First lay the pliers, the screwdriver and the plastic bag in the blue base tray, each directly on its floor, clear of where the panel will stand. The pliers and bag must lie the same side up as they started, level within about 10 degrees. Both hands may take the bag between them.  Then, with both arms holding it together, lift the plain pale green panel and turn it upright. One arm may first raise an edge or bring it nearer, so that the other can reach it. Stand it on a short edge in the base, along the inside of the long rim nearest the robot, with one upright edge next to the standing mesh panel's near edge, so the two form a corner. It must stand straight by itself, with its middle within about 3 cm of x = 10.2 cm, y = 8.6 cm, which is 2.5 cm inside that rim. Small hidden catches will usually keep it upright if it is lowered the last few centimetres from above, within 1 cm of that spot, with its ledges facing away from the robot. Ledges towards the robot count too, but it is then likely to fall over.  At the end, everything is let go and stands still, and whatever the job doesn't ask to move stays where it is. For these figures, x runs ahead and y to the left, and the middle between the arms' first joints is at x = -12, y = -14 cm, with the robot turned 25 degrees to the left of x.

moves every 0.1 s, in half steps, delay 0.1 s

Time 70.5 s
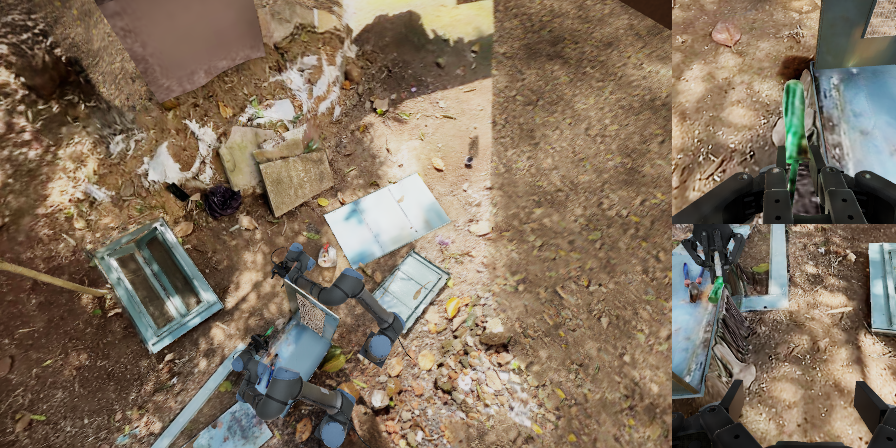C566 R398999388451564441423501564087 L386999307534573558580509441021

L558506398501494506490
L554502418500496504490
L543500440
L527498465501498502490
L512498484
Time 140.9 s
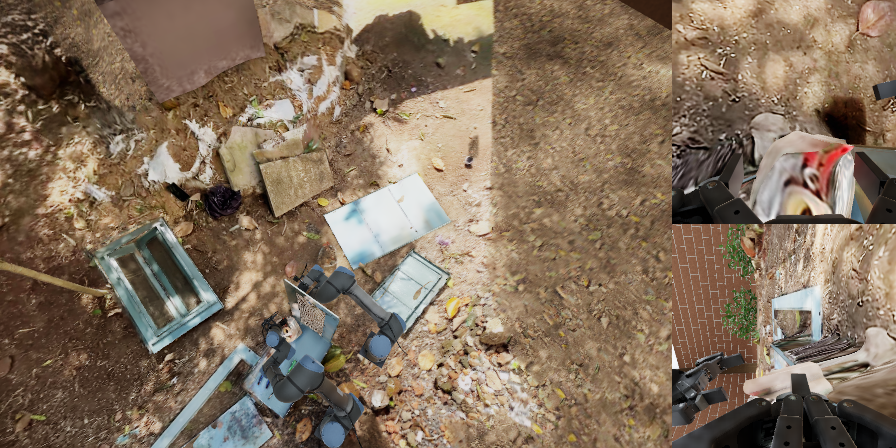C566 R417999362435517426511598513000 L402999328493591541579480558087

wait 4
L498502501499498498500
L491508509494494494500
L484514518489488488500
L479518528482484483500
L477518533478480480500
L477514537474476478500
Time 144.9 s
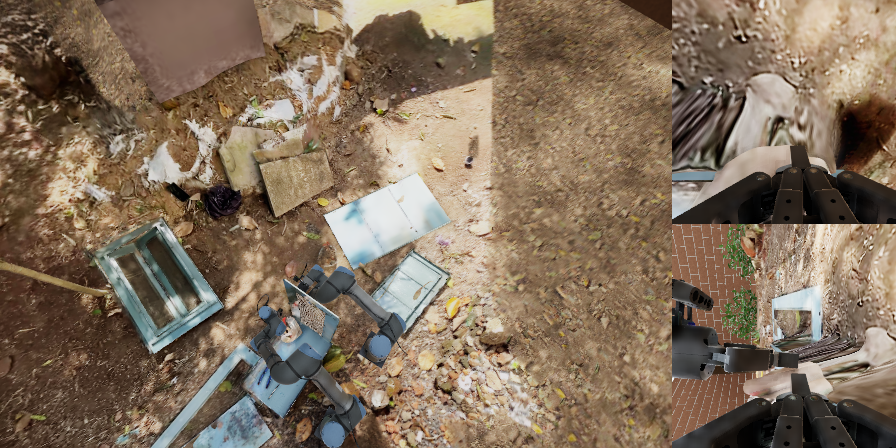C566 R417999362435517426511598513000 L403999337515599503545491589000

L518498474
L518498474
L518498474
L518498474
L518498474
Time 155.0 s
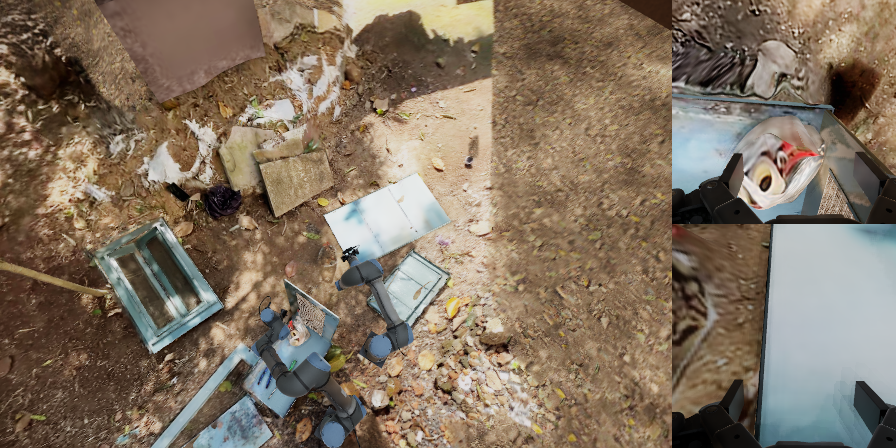C566 R523999472485575564588481543087 L411999329515599502546491589087

hold
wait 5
R506500490
R512500480
R516500471
R516500471
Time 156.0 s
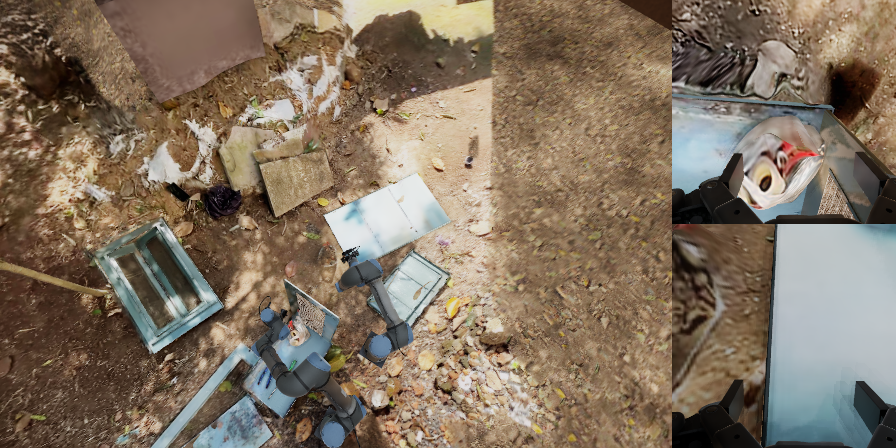C566 R524999468485576564588481543087 L411999329515599502546491589087

R514500476
R512502489
R509506500
R508508502
R508512502
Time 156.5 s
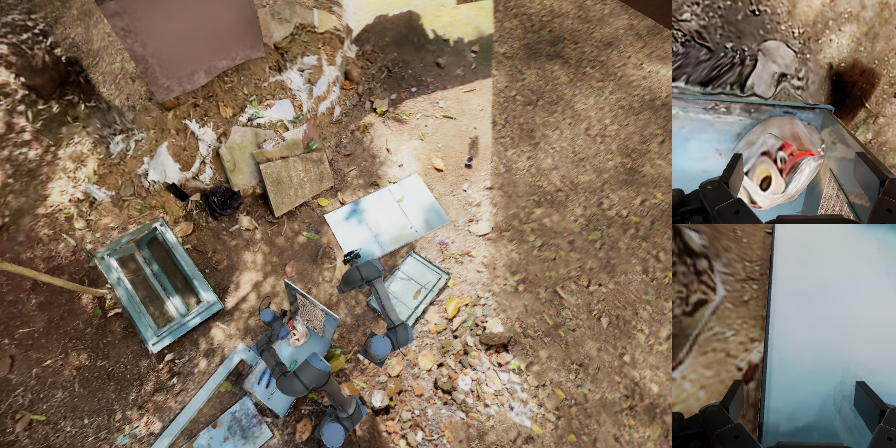C566 R526999466485575564588481543087 L411999329515599502546491589087

R510510501
R511508503
R514508501
R517508502
R523508505
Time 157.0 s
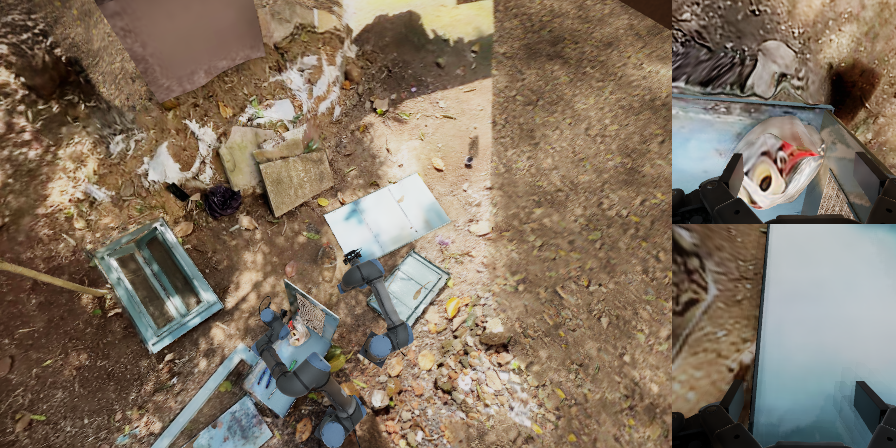C566 R528999467485575564588481543087 L411999329515599502546491589087

R529510507500498500500
R534508511
R535506510
R535506510
R533506510498498501500
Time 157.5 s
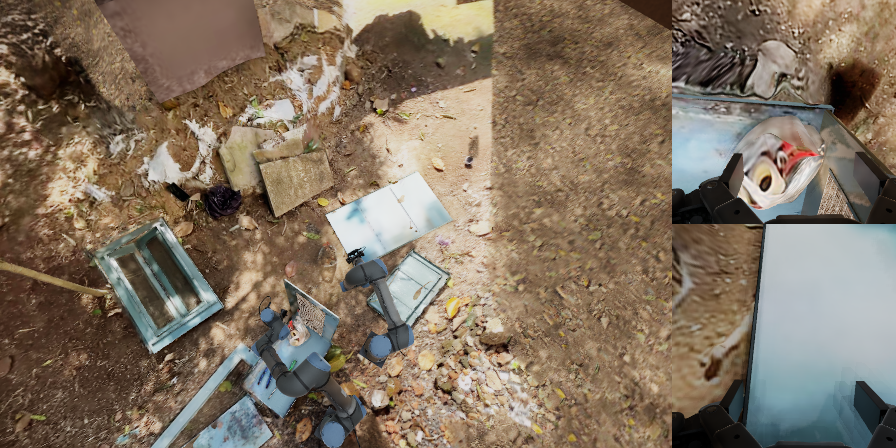C566 R534999469484575564588481544087 L411999329515599502546491589087

R534506511
R533506510
R534506511500498500500
R532506512
R534508513
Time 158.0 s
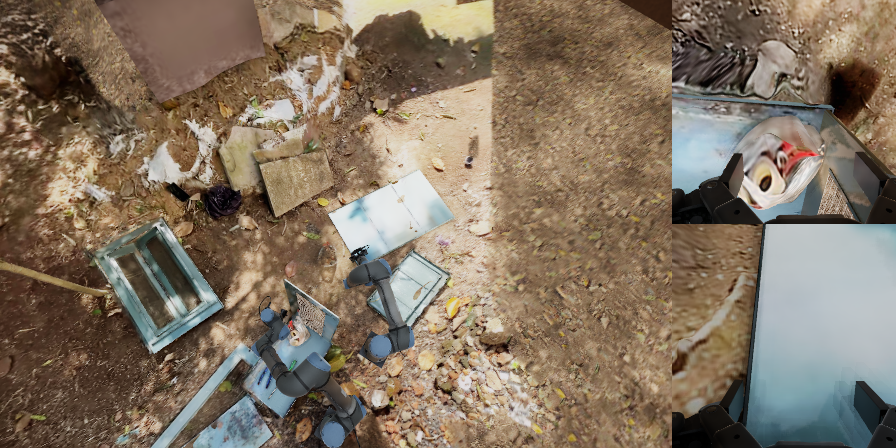C566 R541999472483575564587482545087 L411999329515599502546491589087

R532508512499498498500
R534508511
R534506511
R534506511500498500500
R532506512
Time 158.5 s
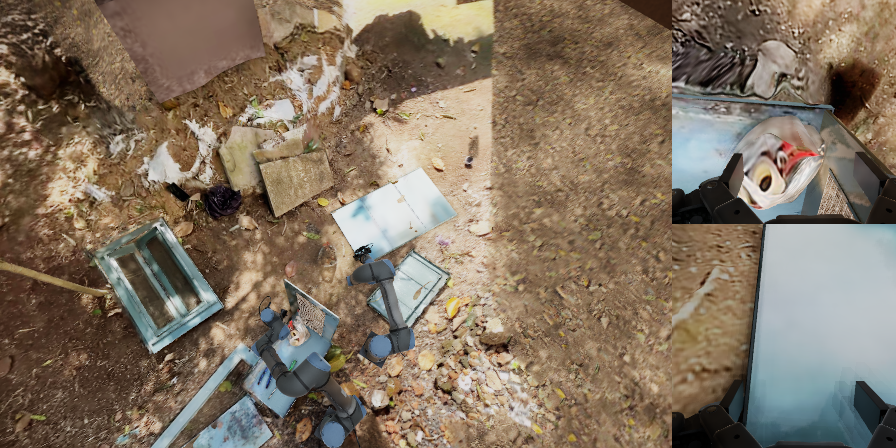C566 R548999476482575564586481547087 L411999329515599502546491589087

R532506512
R532506512500498500500
R532506512
R532506512
R532506512499498498500
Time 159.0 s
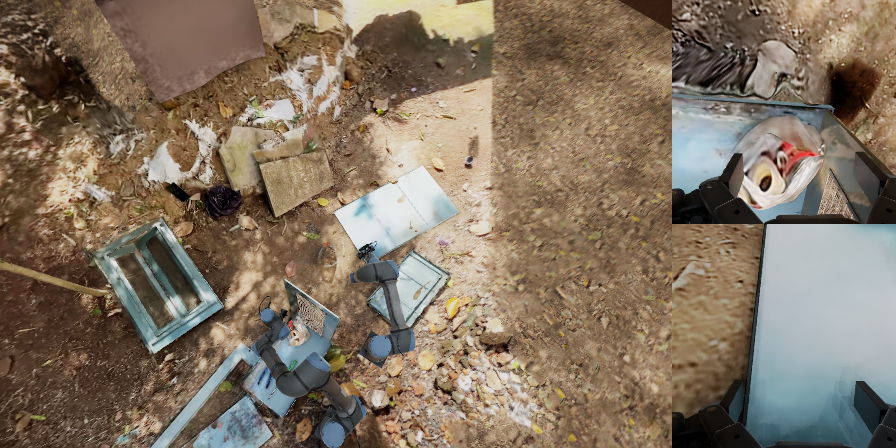C566 R554999479481575564586481548087 L411999329515599502546491589087

R533506514
R533506514
R532506512500498500500
R532506512
R532506512
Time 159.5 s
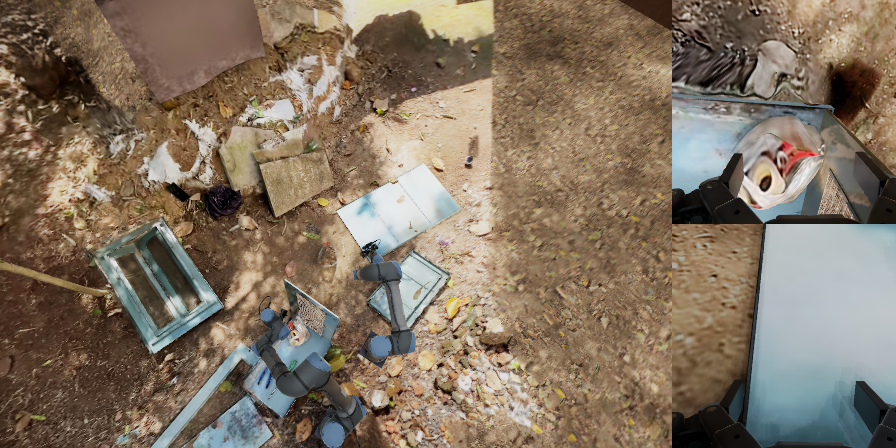C566 R560999483480575563585481549087 L411999329515599502546491589087

R531506515499498498500
R531504515
R531504515501498497500
R532504512
R532506512501498497500
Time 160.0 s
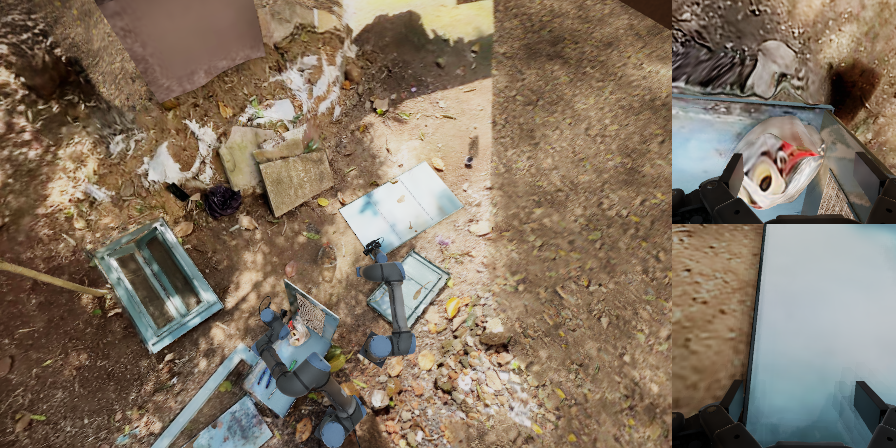C566 R567999486480575563584479551087 L411999329515599502546491589087

R532506512
R531506515501498497500
R531504515
R531504515502498499500
R531504515
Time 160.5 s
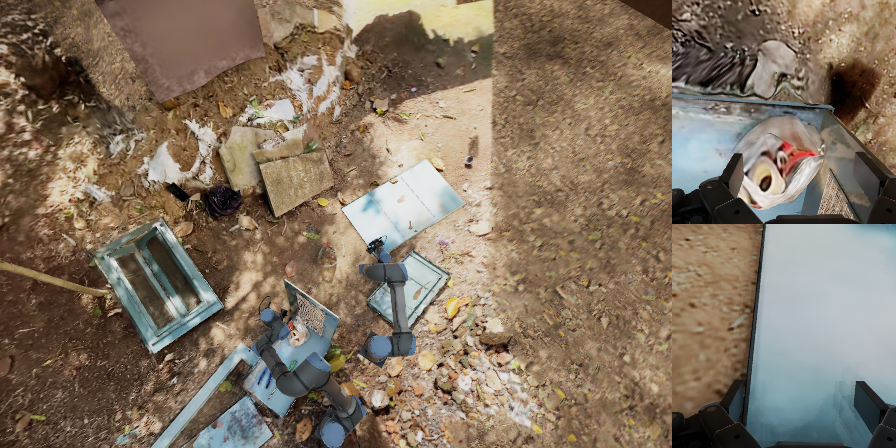C566 R573999490480575564583478551087 L411999329515599502546491589087

R531504515501498497500
R531506515
R530506513501498497500
R530506513
R530504513501496497500
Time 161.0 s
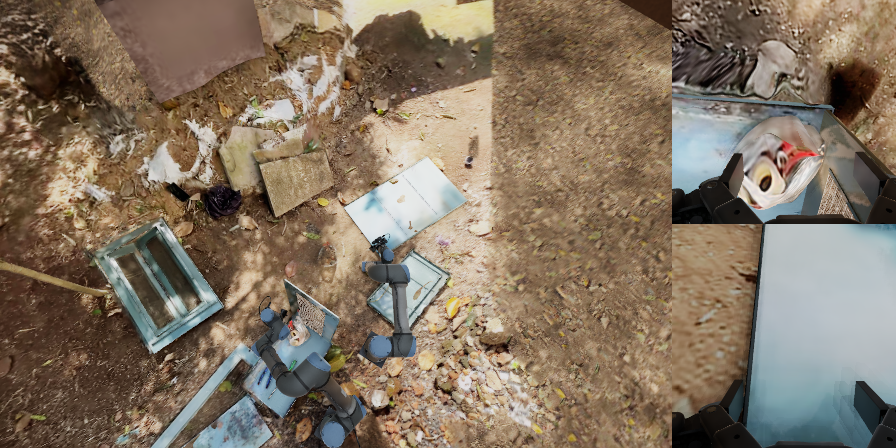C566 R580999494480574564582476552087 L411999329515599502546491589087

R531504515
R531504515
R531504515502498499500
R531504515
R531504515501498497500
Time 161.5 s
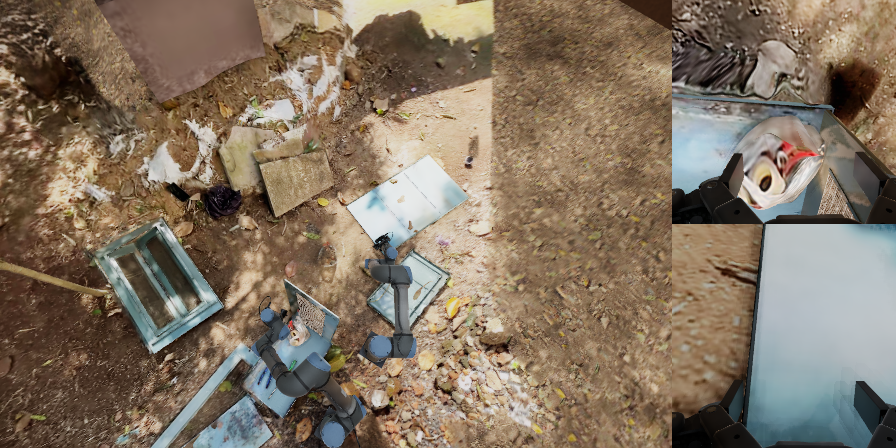C566 R587999498480574565580474554087 L411999329515599502546491589087

R531506515501498497500
R528506514
R530506513502496499500
R530506513
R533506514501496497500
